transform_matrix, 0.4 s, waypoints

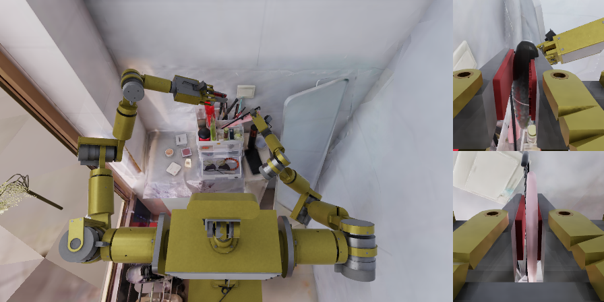R 614 -128 321, 90 24 -36, -19 -54 -82, 6. L 553 13 486, 19 -86 -47, -98 -20 -3, 12. Camera -125 -7 1242, 50 0 -87, 1 -100 0
right matrix: 0.392 -0.187 0.901 0.614 -0.806 -0.542 0.238 -0.128 0.444 -0.819 -0.364 0.321; gripper: 0.006
left matrix: 0.066 -0.980 0.188 0.553 -0.467 -0.196 -0.862 0.013 0.882 -0.031 -0.470 0.486; gripper: 0.012

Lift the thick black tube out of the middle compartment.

right matrix: 0.476 -0.052 0.878 0.627 -0.640 -0.706 0.305 -0.114 0.603 -0.707 -0.369 0.406; gripper: 0.000
left matrix: 0.049 -0.984 0.170 0.523 -0.296 -0.177 -0.939 0.087 0.954 -0.004 -0.300 0.502; gripper: 0.006
